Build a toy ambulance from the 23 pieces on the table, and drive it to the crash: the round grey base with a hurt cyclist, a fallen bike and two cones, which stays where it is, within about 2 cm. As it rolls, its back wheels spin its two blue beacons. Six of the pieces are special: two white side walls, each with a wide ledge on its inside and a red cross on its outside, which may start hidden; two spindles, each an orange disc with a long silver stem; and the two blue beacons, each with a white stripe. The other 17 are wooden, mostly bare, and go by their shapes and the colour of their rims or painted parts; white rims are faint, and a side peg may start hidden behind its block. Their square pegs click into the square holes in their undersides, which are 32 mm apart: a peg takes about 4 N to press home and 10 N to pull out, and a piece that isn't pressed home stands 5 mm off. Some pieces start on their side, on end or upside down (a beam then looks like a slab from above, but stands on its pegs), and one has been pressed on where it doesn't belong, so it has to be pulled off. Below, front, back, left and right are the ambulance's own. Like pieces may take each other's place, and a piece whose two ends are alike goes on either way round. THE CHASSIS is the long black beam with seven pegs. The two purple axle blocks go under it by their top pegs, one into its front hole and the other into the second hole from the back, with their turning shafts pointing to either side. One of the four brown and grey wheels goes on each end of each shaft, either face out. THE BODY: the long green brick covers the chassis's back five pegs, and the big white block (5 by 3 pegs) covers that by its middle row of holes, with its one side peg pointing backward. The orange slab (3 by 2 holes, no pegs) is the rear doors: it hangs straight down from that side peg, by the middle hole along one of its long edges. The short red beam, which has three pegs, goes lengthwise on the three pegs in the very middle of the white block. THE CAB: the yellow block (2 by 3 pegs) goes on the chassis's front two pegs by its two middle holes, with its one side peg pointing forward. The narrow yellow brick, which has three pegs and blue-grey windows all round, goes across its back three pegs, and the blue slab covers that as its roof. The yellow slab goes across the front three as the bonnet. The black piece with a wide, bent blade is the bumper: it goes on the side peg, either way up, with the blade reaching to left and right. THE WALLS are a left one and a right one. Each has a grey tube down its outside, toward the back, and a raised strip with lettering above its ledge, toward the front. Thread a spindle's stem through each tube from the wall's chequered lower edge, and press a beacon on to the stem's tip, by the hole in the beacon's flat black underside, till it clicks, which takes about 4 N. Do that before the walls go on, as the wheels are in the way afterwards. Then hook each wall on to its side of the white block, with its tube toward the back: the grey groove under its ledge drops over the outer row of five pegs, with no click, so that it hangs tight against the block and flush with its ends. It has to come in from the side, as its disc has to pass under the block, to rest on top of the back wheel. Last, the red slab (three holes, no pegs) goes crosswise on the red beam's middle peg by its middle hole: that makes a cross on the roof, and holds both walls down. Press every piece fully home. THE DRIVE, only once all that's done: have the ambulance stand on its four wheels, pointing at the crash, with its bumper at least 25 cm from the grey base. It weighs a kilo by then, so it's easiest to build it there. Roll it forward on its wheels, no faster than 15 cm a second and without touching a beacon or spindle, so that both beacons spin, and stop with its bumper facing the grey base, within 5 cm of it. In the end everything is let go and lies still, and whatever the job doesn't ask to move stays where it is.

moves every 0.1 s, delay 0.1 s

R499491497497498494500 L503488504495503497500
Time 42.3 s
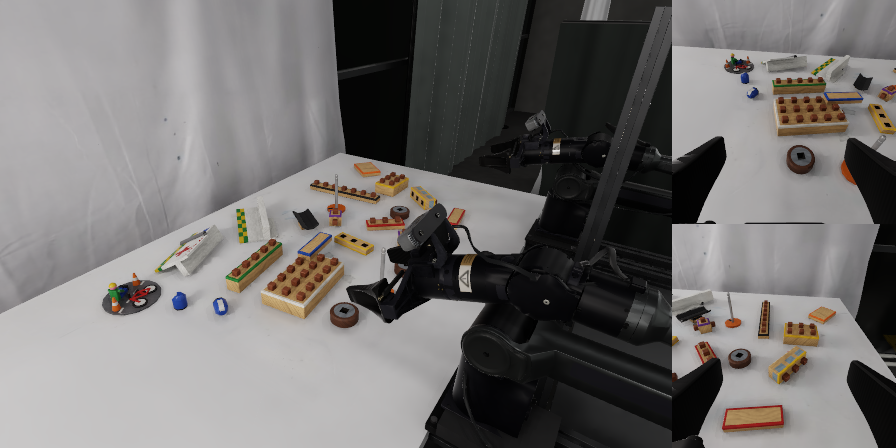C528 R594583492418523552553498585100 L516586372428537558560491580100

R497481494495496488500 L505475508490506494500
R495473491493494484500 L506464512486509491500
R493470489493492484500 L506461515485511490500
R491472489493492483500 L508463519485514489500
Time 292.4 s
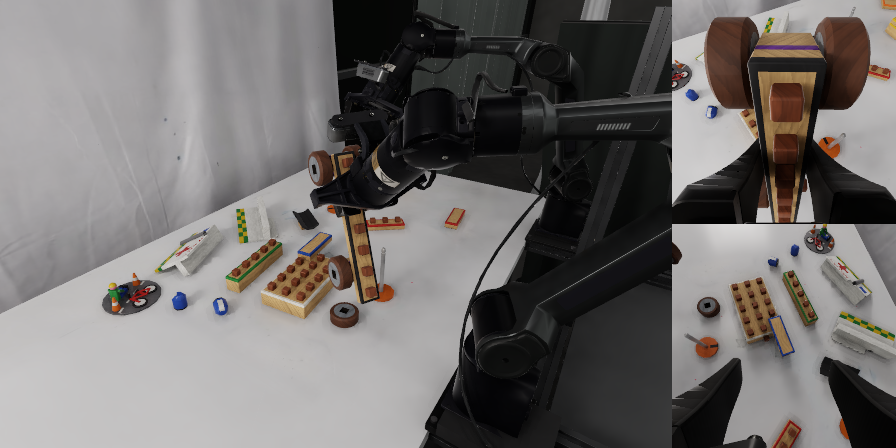C528 R513562454446576463436493577069 L508567387468569565589499546031

R521495524499505498500
R523496523499505498500
R527497524498505498500
R532496530498507498500
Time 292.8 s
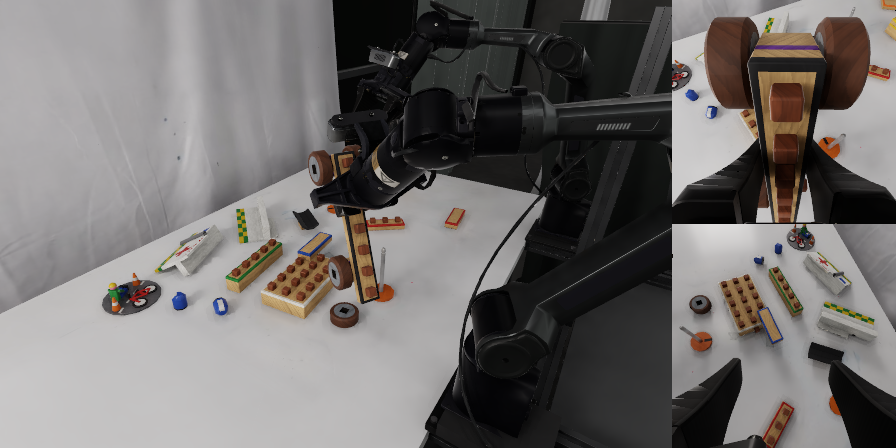C528 R519557463442574467443492582069 L508566387468569565589499546031

R525499522499505498500
R527500520499505498500
R531502521498506498500
R537501526498508499500
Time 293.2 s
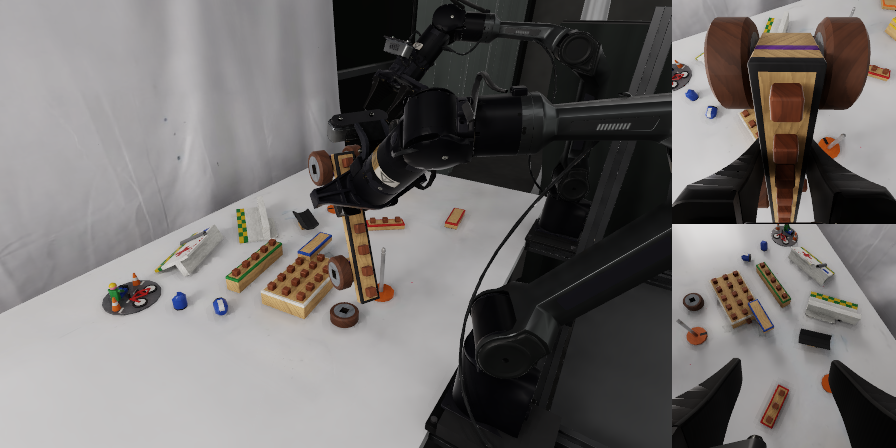C528 R527553471438573471450492586069 L508566387468569565589499546031

R528502519498506499500
R530504517498506499500
R533506518498507499500
R539507521498509499500
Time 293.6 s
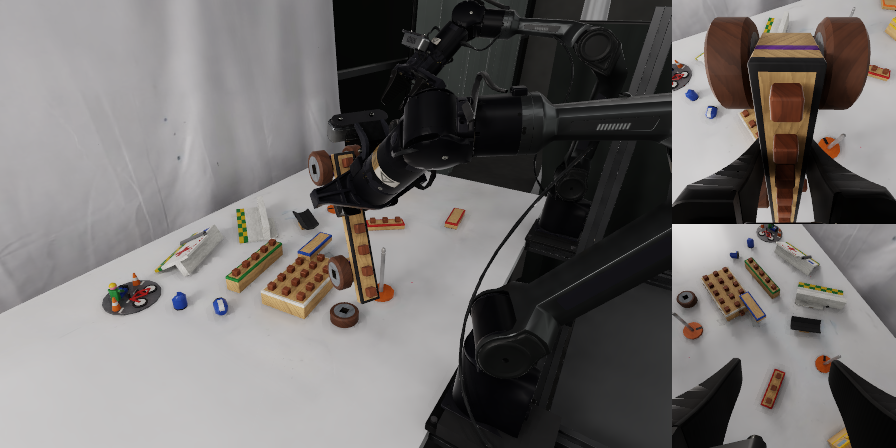C528 R535551478434571475458492590069 L508566387468569565589499546031

R529506515499507499500
R530509513498508499500
R535512514498509499500
R541514517497512499500
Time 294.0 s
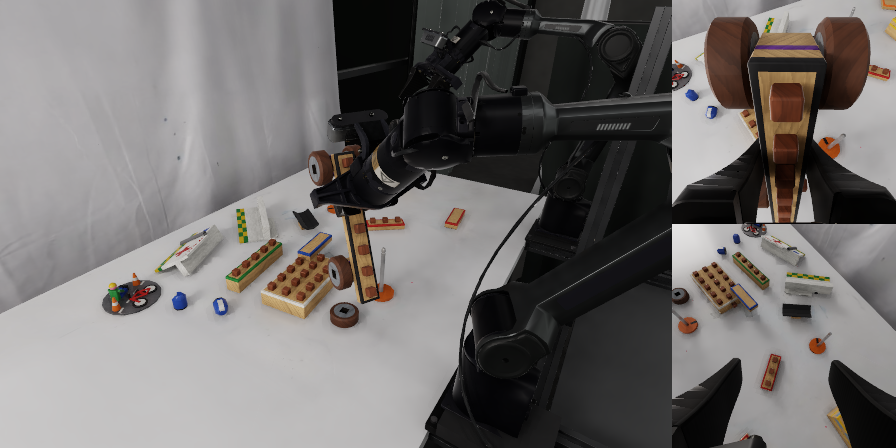C528 R546551484431570482469493595069 L508566387468569565589499546031

R530512512498508499500
R530515509498509500500
R534519508498510500500
R540522509497512500500
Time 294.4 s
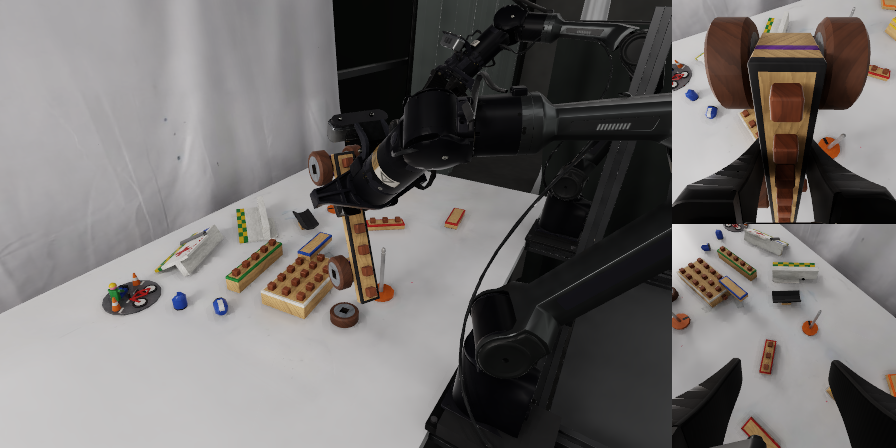C528 R557553488428568490480494598069 L508566387468569565589499546031

R530518507498509499500
R529521504497509499500
R531525503497510499500
R533528502497511499500
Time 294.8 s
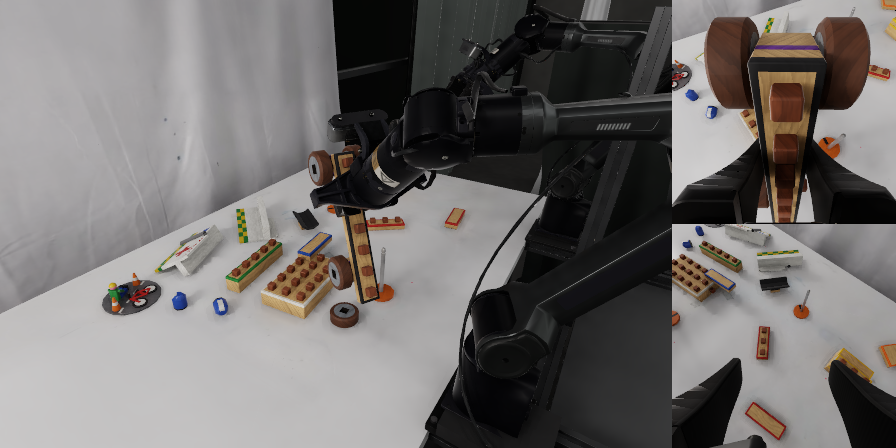C528 R568557491426568498493495600069 L508566387468569565589499546031

R528526501497509499500
R521524500497508499500
R516523499497506499500
R513522498497505499500
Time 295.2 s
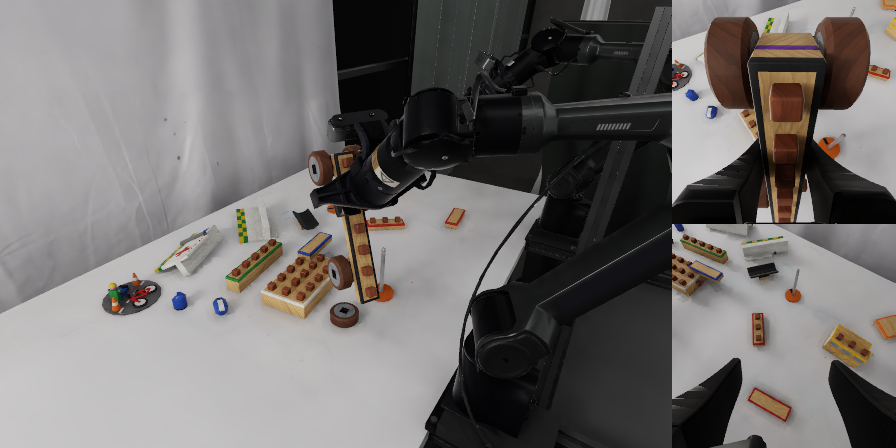C528 R575563491426567505503497600069 L508566387468569565589499546031

R511519498497504499500
R509517497497503498500
R508516497497502498500
R508516497497502498500
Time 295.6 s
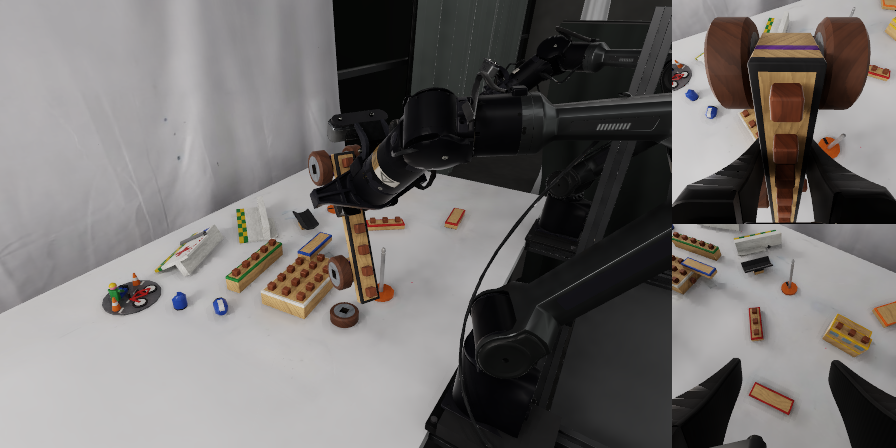C528 R578566491426567507507498600069 L508566387468569565589499546031

R508517498498503498500
R508516497498502499500
R506514497
R504511497
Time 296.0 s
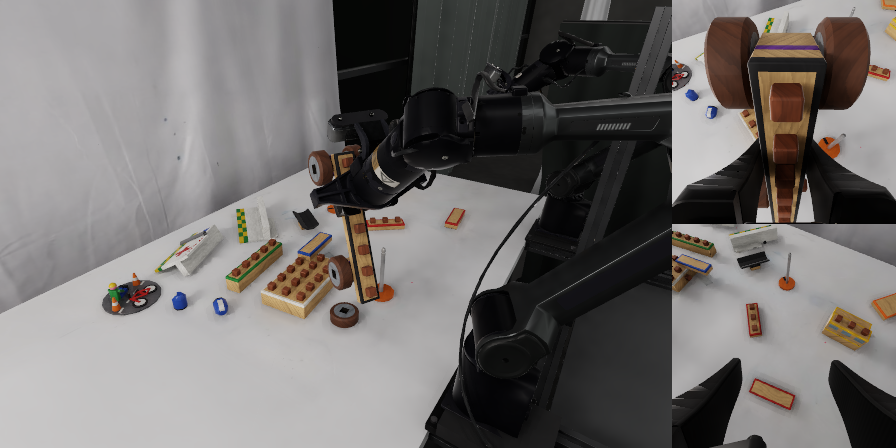C528 R580568491427567509511498599069 L508566387468569565589499546031

R503509497
R502509497
R502509497498500498500
R502509496497500498500
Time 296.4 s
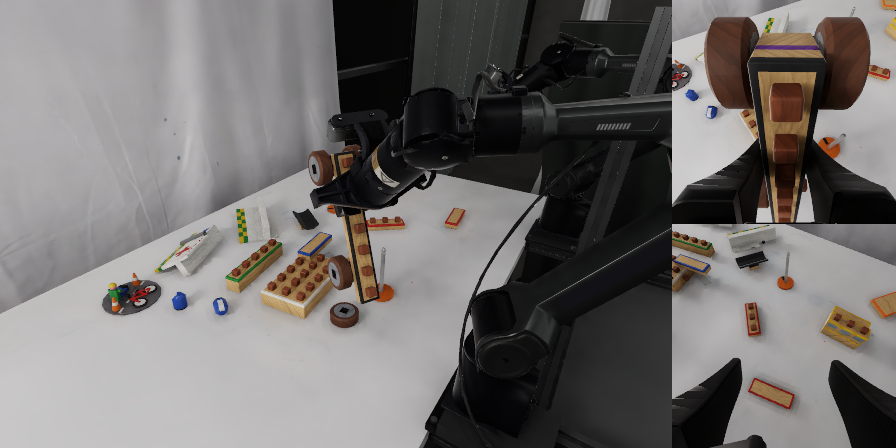C528 R580569491427567509511498599069 L508566387468569565589499546031

R502507497
R501505498
R501503498
R501502499
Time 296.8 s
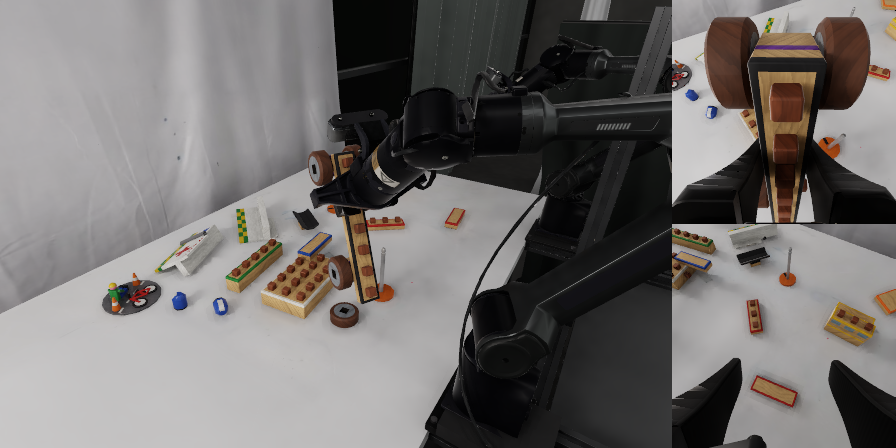C528 R580570491427568508511500599069 L508566387468569565589499546031

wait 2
L497499503502496494490
L493499507503492488490
L489499510504488483490
L487502511503486481490
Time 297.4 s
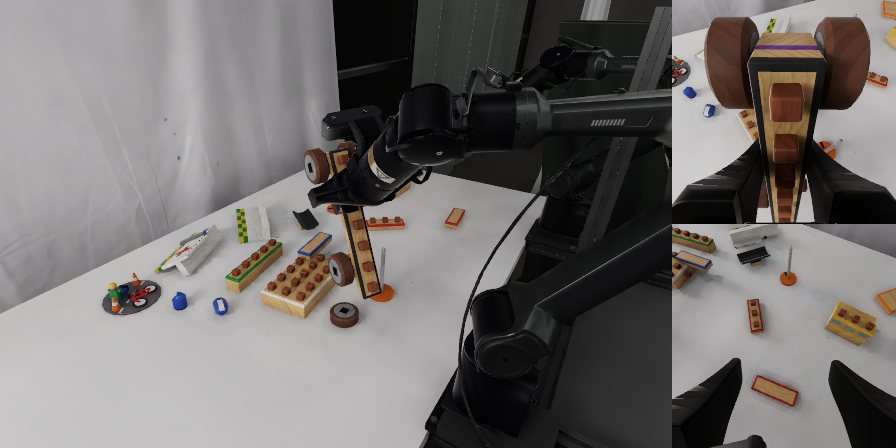C528 R580570491427568508511500599069 L506565389470569566585489551031

L486504510502485481490
L486505511502485481490
R487495503502495498480 L486506511502485481490
R473491505504490495480 L486507512501485481490
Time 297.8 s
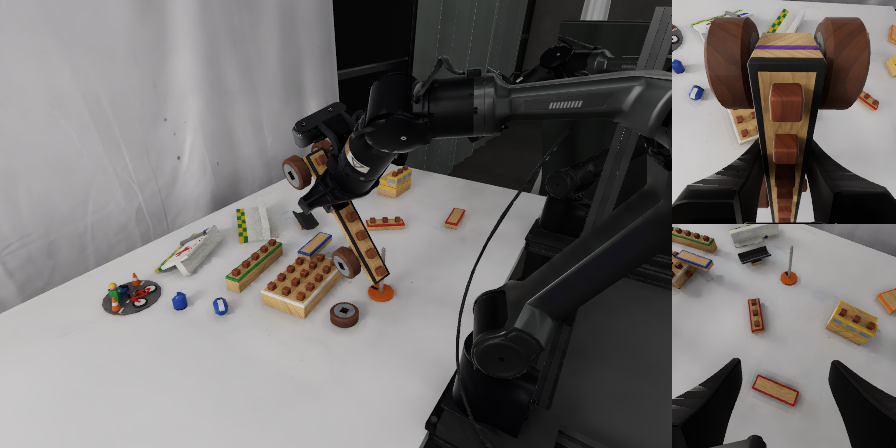C528 R580570490427568507510500599065 L502566392475573564573472562031

R461487505506487495490 L488506512501486484490
R456486507508488495500 L489506511500487486490
R456488506508489496500 L490506509500488488490
R455490502508490497500 L491506509499489488490
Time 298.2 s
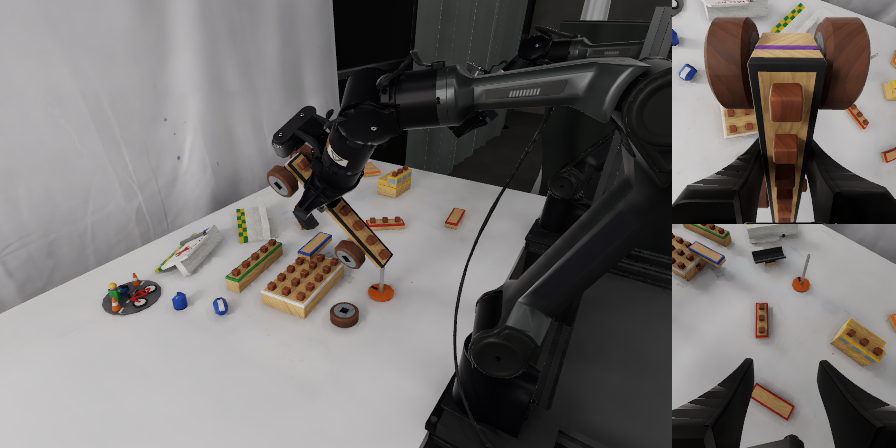C528 R568568490433574499493495600050 L497568397479576561554457572031

R454492498507490498500 L491507509499489488490
R453492496508490499500 L491507509499489489490
R453493492508490500500 L491507510500489489490
R453494490508491500500 L491507510500489489490
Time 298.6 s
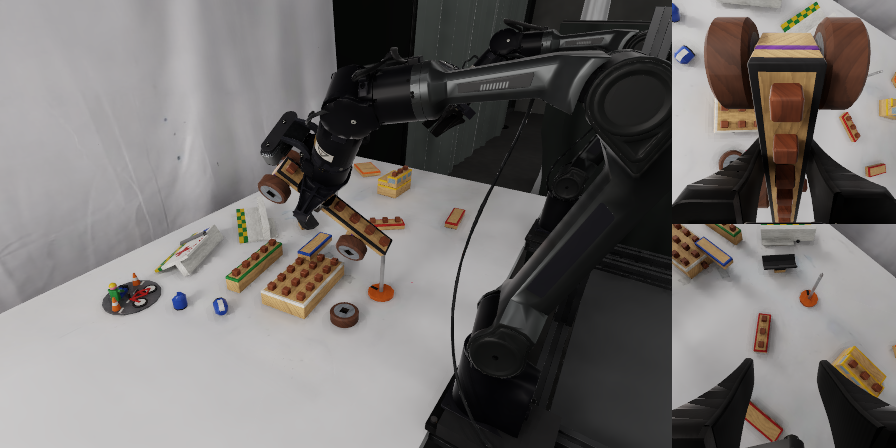C528 R554567488437577495481490598050 L495569400482578559539450578031

R453495488507491500500 L491507510499489489490
R454496485507491501500 L491508511499489489490
R455497482507491502500 L492508511499489490490
R456497480507491502500 L492509511499489490490
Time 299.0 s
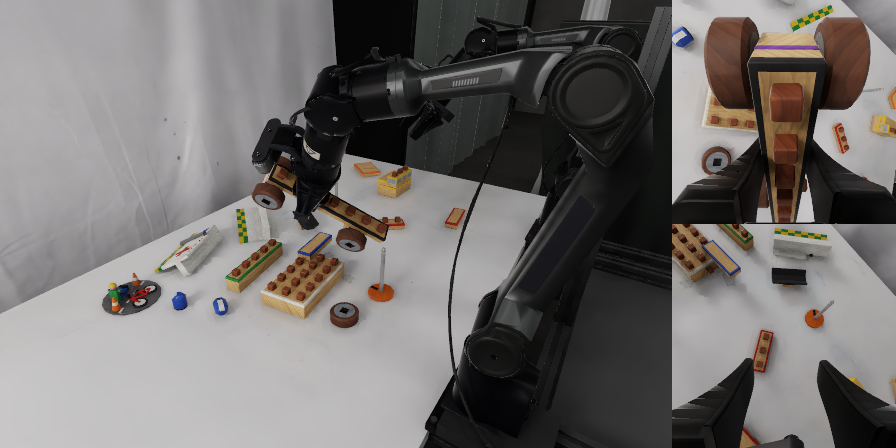C528 R541568483439579493469485594050 L492571404485580558522446581031

R457498478507492503500 L492509512498489490490
R458498476506492503500 L492509512498488490490
R459498474506492504500 L492509512498488490490
R461499472506492504500 L492510512498488490490
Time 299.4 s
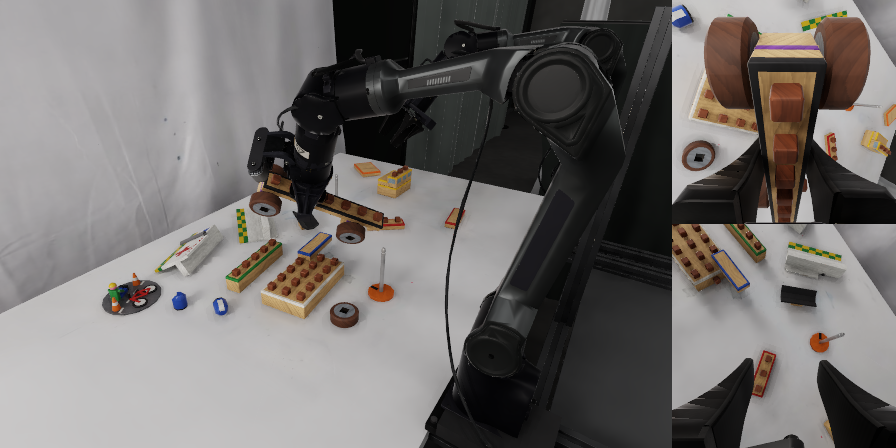C528 R529570475440580491460480589050 L489574408487582555504445583031

R462499469506492504500 L492510512498488490490
R463500468506492504500 L493511512498488491490
R465500467505492505500 L493511513498488491490
R466501465505492505500 L494511513498488491490
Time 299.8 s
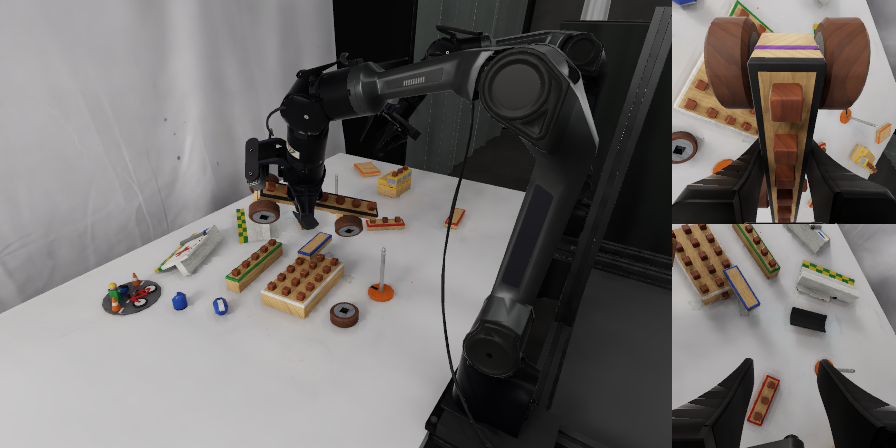C528 R519573465441580489452475584050 L487577413490584553486446583031

R467501464505492505500 L493511514498488491490
R469501463505492505500 L494511514498488491490
R470501462504492506500 L494512514498488491490
R471501461504492506500 L494512514497488491490
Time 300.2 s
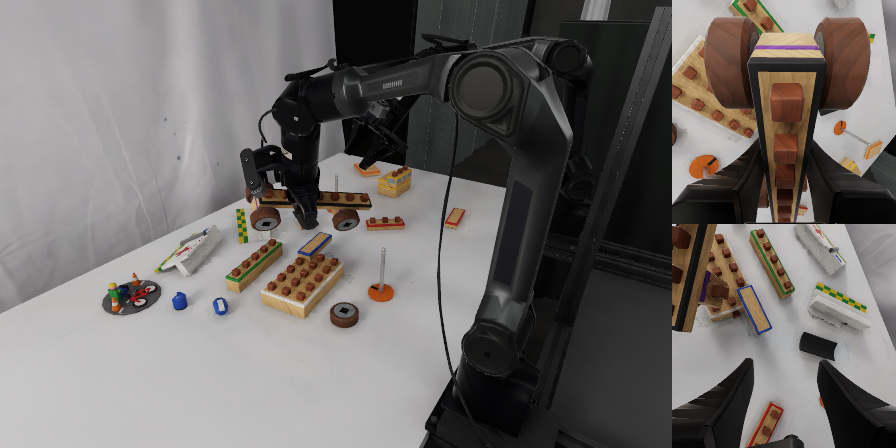C528 R511576453441580487444471578050 L485580418492586551469449580031

R473502460503493506500 L495513514497488492490
R476502461503493506500 L496512513497488493490
R479501464503494506500 L498512511497490493490
R482499470502495506500 L497509509498491495490
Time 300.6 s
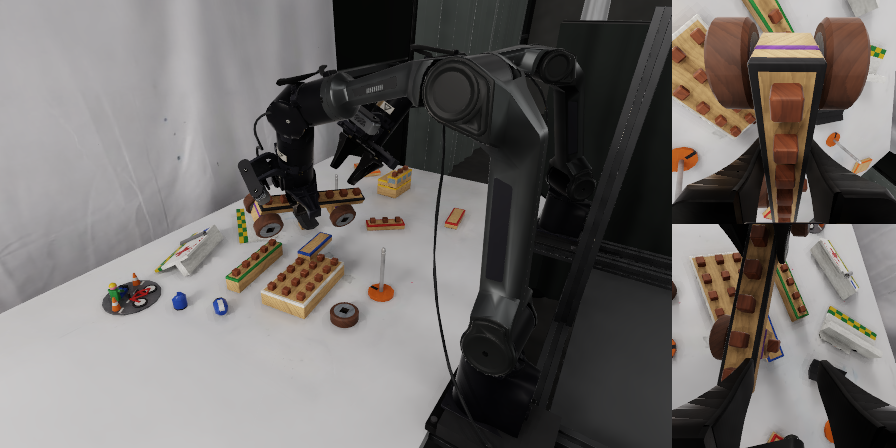C528 R505579441441579485439467572050 L484584423494587548453455576031

R482500479501497505500 L497509508498492496490
R483501486501498505500 L498508507497493497490
R483502490500499504500 L498508507497494497490
R485501491500499504500 L499506506498495498490
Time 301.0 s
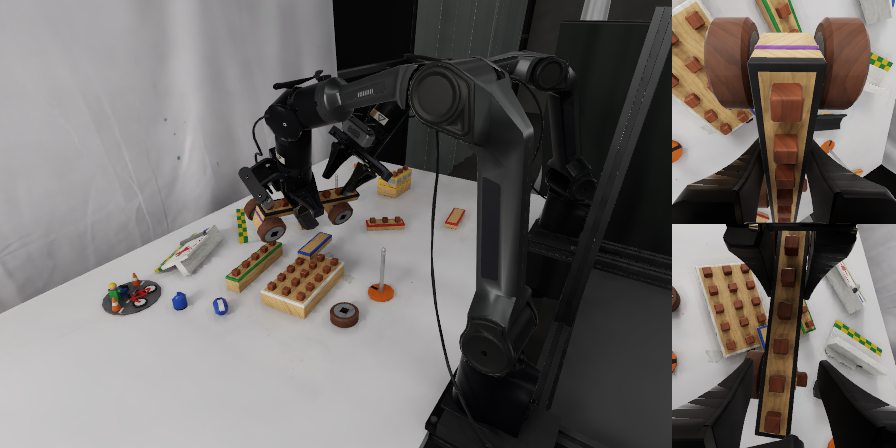C528 R501583437440579485437466570050 L483587426495588547444459572031

R487499492500499504500 L499506504498496498490
R488498492500499505500 L499505503498497499490
R488497492500499505500 L499505503498497499490
R487498492500499505500 L499505503498497499490
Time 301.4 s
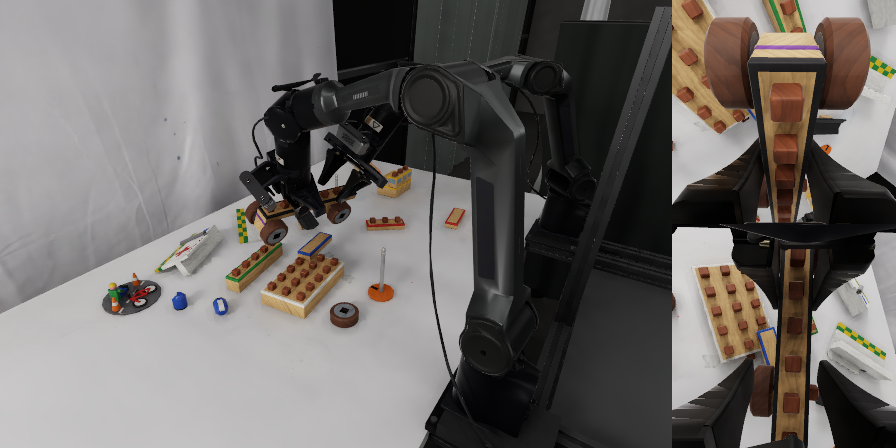C528 R499585436440579485437466570050 L483588427496589546440461570031

R488497492500499504500 L499504503498498499490
R490495493500499504500 L499503501
R493493494500499504500
R494492495500499504500
